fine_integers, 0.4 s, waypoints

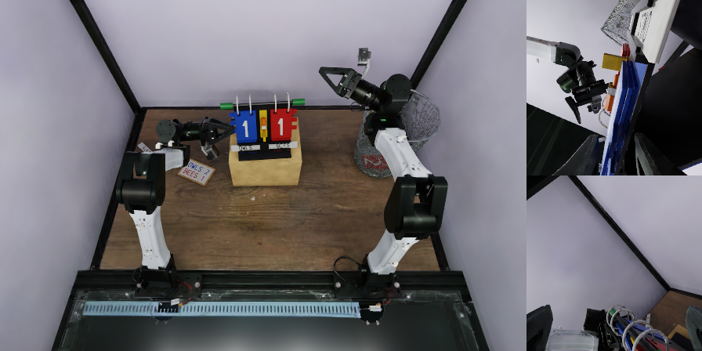R 466 -155 436, 46 87 18, 71 -23 -67, 93. L 419 113 258, 4 -100 3, 84 1 -53, 23. Camera -172 3 959, 52 1 -86, 0 -100 -1
46591,-15516,43567,-14536,-2454,-10844,9304,41941,11345,25801,8374,15884,-16074,2316

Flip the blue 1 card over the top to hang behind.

46628,-15544,43634,-14606,-2414,-10706,9338,40441,11341,26801,7726,16239,-16655,427
